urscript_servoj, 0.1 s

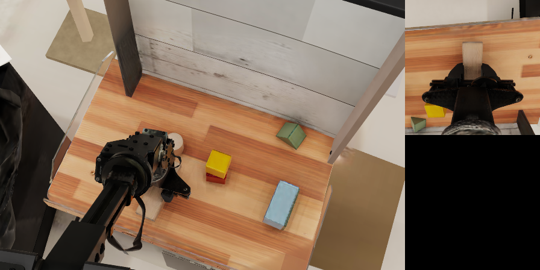R joints 11 6 43 1 41 14, 239 36 47, 1 -1 -100, 8 100 -1, 29. Camera 69 -92 782, 34 12 -93, 34 -94 0
servoj([0.1931, 0.0970, 0.7449, 0.0208, 0.7131, 0.2362])
rq_move(124)

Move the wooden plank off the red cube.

servoj([0.1992, 0.1406, 0.7551, 0.0292, 0.6713, 0.2628])
rq_move(255)
